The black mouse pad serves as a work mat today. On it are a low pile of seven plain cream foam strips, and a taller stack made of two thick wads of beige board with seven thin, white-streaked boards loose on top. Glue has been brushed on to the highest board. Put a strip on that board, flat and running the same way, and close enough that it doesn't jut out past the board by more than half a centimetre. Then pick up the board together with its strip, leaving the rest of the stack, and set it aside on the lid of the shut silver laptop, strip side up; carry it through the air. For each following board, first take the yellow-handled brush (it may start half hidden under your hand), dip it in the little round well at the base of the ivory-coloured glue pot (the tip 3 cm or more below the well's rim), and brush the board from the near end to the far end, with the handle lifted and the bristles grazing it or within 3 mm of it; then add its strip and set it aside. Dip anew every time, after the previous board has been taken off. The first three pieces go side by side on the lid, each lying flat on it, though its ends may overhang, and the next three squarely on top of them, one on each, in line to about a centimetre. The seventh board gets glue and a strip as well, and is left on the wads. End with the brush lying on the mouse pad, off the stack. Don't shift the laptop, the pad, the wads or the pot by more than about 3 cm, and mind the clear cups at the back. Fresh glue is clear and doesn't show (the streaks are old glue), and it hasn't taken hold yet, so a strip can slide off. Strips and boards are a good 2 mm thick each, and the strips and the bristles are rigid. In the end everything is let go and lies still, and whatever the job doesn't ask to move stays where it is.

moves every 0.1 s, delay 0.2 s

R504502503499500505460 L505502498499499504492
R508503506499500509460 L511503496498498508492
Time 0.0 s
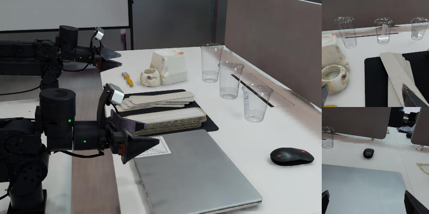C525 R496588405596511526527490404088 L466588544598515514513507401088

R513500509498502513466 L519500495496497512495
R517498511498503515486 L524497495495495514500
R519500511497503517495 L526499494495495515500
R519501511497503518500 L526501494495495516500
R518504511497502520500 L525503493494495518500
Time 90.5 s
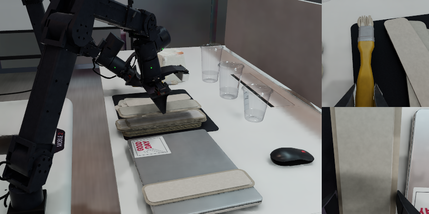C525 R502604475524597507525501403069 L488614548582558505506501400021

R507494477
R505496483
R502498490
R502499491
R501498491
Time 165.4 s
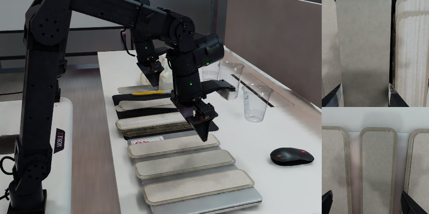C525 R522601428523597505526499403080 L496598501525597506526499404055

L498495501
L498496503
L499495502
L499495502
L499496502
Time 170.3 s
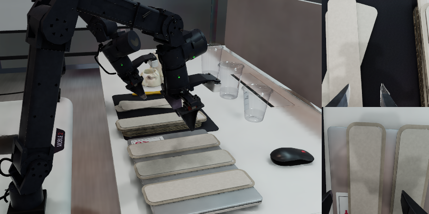C525 R515602446523597507528500404080 L486609513555582514524500403036

R490504531 L496497533502503487500
R490505531 L495497532502503487500
R490505530 L495497531502504487500
R490505530 L495497530502504488500
R491504528 L496496528502504488500
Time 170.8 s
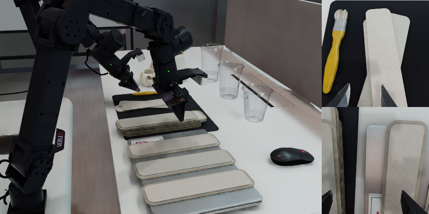C525 R510604462522597507529501404080 L481610530569571517523500403036

R494503517 L500496516501504491500
R495503514 L501496512501504492500
R496503514 L500496512501504493500
R495503515 L499496513501503494500
R496503511 L500496509501503494500
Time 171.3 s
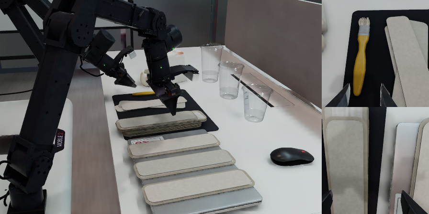C525 R506605473523597507528501404080 L477610542577562518522501402036

R498502508 L502496503500503495500
R499502506 L503496499500503497500
R498502505 L504495497500502498500
R498502505 L503496497
R498502505 L503496498
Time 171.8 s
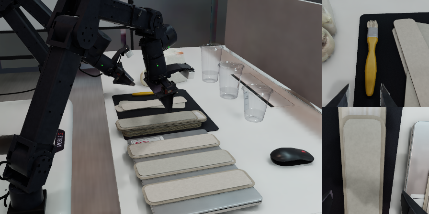C525 R504605479522597507528501404080 L477610544579559517520501402036

R499503505 L503496499
R499502503 L502496499
R500502500 L502497498
R501501498 L501498499
R501501498
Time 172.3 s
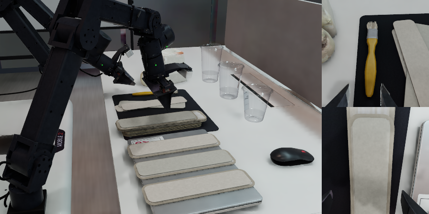C525 R503606481522597507528500404080 L477609544580558517520501402036

R501501498
R501501498
R501501499
hold
hold
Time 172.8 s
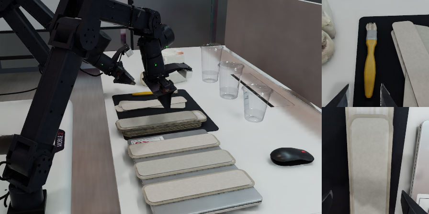C525 R503606481523597506527499404080 L477609544580557517520501402036

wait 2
R497505499 L505506500
R494511498 L510511501
R492514499 L516515502500501499500
R494510500 L518516502
R497505501503500498500 L515511501500502498500
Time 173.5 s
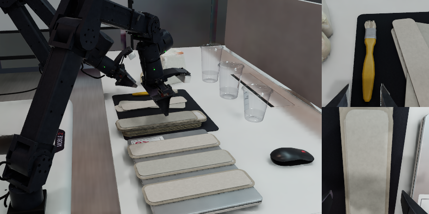C525 R501611479522598504528497404080 L480613544579559516519501402036

R498504501503500498500 L512508501
R499503501 L511508501
R499503501 L508509501
R500501501 L506505501
R500500501 L504505501
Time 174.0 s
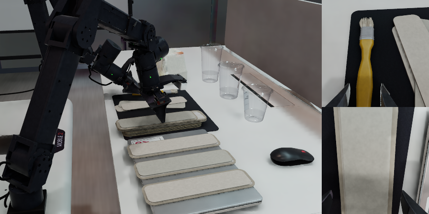C525 R499615479523597505528499404080 L486619545580558514517501401036

R500501501 L503506501
R500502501 L503507501
R501501501 L503505501
R501502500 L502503501
R501503500 L499502501
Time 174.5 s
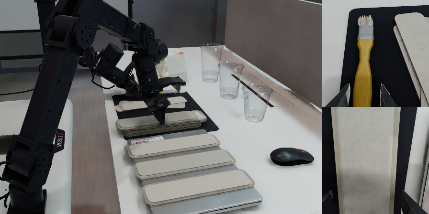C525 R499616479523597506528499404080 L488622545581557514517501401036

R500502500 L498502501
L498503501
L498503501
L498502500
L498502500
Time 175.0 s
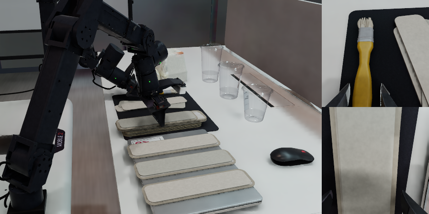C525 R499617479523597506528499404080 L488622545581557514517501401036

L498502500
L498502500
L498502501
L498502501
L498502500
L498502500
L498502500
L499502500
hold
L499502500
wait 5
R501500500500501500483 L499501500500500500464
R501500500500501500483 L499501500500500500464
